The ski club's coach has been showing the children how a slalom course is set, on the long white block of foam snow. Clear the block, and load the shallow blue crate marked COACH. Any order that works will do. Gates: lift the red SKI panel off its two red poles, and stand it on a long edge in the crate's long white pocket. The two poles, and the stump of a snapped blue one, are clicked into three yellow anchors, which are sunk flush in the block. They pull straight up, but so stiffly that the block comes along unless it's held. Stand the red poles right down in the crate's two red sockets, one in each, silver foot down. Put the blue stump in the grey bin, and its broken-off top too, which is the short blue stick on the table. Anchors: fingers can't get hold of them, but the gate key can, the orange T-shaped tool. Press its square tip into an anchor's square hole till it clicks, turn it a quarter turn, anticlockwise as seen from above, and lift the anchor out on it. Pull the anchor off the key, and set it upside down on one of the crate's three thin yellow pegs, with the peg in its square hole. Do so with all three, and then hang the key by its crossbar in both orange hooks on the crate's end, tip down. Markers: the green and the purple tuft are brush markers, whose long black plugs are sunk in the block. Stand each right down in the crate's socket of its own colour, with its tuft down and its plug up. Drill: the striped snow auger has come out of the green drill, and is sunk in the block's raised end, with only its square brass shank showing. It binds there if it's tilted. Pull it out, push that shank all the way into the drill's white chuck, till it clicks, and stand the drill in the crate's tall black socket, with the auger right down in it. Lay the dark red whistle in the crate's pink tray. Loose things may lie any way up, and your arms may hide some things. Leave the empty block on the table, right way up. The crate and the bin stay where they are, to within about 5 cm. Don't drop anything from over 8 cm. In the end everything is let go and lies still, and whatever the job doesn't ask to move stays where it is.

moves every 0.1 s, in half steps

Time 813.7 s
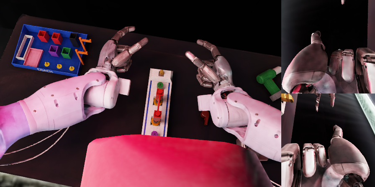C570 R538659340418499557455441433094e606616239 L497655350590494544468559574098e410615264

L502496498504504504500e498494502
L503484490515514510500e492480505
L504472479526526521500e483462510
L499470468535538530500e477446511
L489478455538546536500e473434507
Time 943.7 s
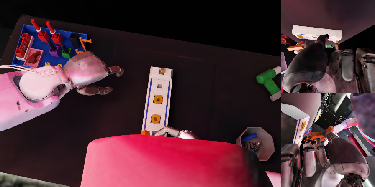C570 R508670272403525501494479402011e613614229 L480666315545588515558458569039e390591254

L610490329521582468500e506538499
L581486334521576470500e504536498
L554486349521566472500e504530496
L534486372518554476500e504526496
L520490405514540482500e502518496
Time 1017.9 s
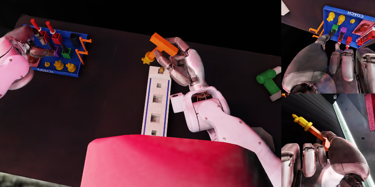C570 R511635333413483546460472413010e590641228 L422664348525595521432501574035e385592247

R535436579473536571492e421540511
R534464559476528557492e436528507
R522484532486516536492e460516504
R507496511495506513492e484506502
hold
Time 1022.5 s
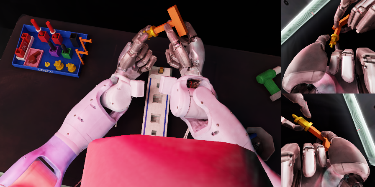C570 R517628344432463563460446426010e578647230 L503638344556420522539549578033e432646245

L502498500500500498467
L500500500500500500470
L500500500500500500486
L500500500500500500486
L500500500500500500486
L498502500
L496504500
L492506501
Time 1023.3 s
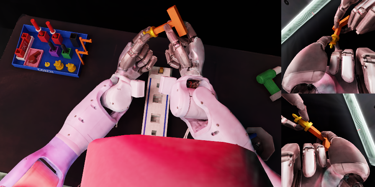C570 R517629344432463563460446426010e578647230 L503638344556420522540549578017e433646244

L490508501
L490508501
L492508501e505506489
L492506501e507508489
L494506501
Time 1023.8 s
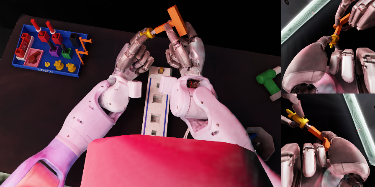C570 R517629344432463564460446426010e578647230 L501640344556420522539549578017e433647243

L494506499
L494504499
L494504501
L494504501
L494504499
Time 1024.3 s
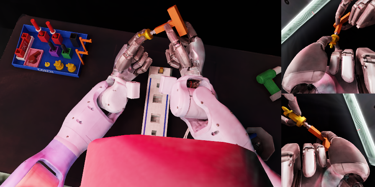C570 R517629344432463563460446426010e578647230 L500641344556420522539549578017e433647243

L492506499
L492506501e507506491
L492504501e507506491
L496504498
L496504500
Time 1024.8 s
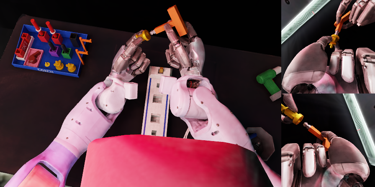C570 R517629344432463563460446426010e578647230 L498643344556420522539549578017e433648241

L496502500
hold
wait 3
L500500500500502504490e494498501
L502500500504506518490e477490509
L502502502508512537490e454478519
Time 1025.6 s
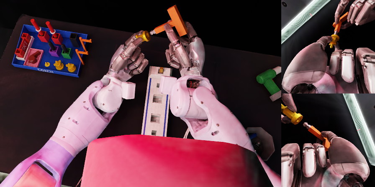C570 R517629344432463563460446426010e578647230 L498643343564425518537551577017e429645243

L494508503512516555490e433464527
L478520504513516567490e419450529
L456536507512514577490e408436526
L424548508509510587490e402422521
L389558512508504592490e398410509
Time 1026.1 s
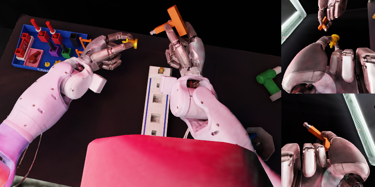C570 R517629344432463563460446426010e578647230 L487652344599484502508560580017e407630248

L353558516506498592490e405402498
L325550515504490590490e412400485
L304538511503484582490e423402472
L299524503502480574490e436410463
L309508496501478564490e449420459
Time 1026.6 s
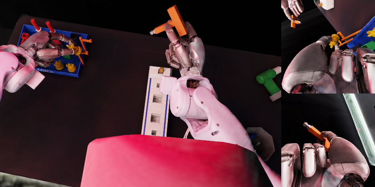C570 R517629344432463563460446426010e578647230 L440663346582556513456545578017e387606243

L334496492499480550490e462434462
L374492489500484536490e474454469
L427494492500490520490e486474479
L472496497499496508490e495490492
L494498501
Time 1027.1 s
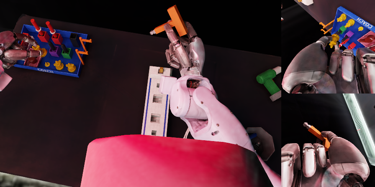C570 R517629344432463563460446426010e578647230 L417662345565573520440534573017e382597237

hold
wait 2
L498510500500498502490e500502502
L494536503497498510490e505506513
L490566505496498521490e513512527
L489578511497498530490e520512538
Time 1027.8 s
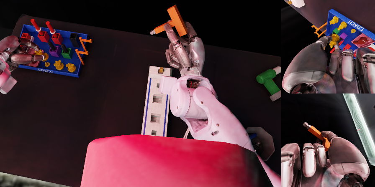C570 R517629344432463563460446426010e578647230 L415672345556581519435528571017e384598241

L485580514498498536490e525510546
L484566518500502538490e527506545
L482548520504504536490e525502542
L482530520505504530490e522498534
L487514513504504520490e514496521
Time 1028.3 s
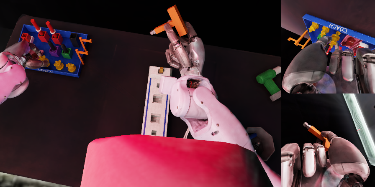C570 R517629344432463563460446426010e578647230 L411686349529594520431506573017e389599251

L497504506503502508490e505498510
hold
hold
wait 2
L500502502
L500506502
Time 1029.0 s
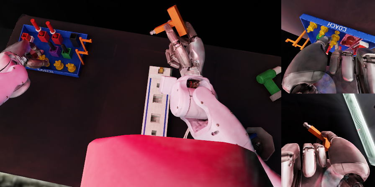C570 R517629344432463563460446426010e578647230 L410687350527594521432504573017e390599252

L500506500
L500508500
L500508500
L502508500
L500508500
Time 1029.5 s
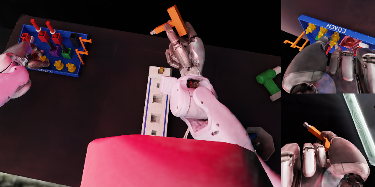C570 R517629344432463563460446426010e578647230 L410688350527594521432504573017e391600253

L500508500
L502508500
L502508500
L500506500
hold
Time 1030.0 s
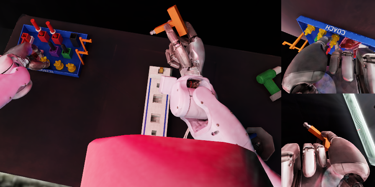C570 R517629344432463563460446426010e578647230 L410690350527594520432504573017e391601253

hold
hold
L502504500
L500508500
L500506500498500500514
L500502500498500500512
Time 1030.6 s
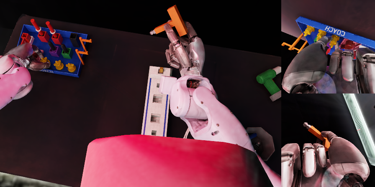C570 R517629344432463563460446426010e578647230 L410691350527594520432504573020e392601253

L500502500500500500510
hold
hold
hold
L500464500
L500428500
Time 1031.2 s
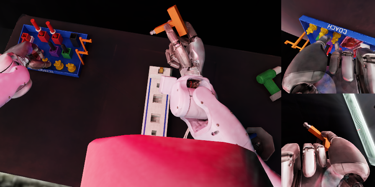C570 R517629344432463563460446426010e578647230 L411686350527594520432504573023e390599252

L496432500
L496452500
L513450495500498500512
L531442489500498500512
L537440486500500502507
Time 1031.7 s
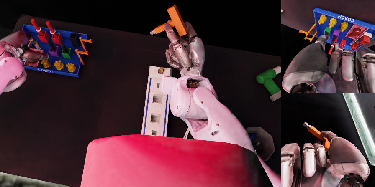C570 R517629344432463563460446426010e578647230 L415671348527594520431504573034e386593248

L535442486
L517466494
L502492500
hold
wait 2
R483496490501490492493e512492503
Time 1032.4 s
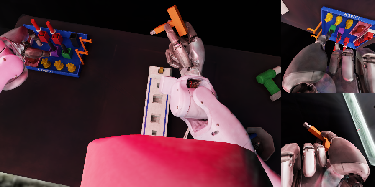C570 R516628343431464562461446425010e580645230 L419665347526594520431504573035e385591246

R442496462503466474493e545474511
R409518421503442449493e578450516
R416562388496432428493e596432512
R455602376489436421493e595426502
R498610390486452429493e578432494
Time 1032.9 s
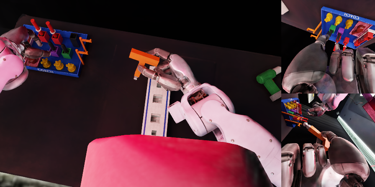C570 R499643318402514516480459411010e598633232 L419665347526594520431504573035e385591246

R517580430489474453493e548454493
R511532475496490482493e518482496
R502504496
hold
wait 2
L528494501498506496500e505498508
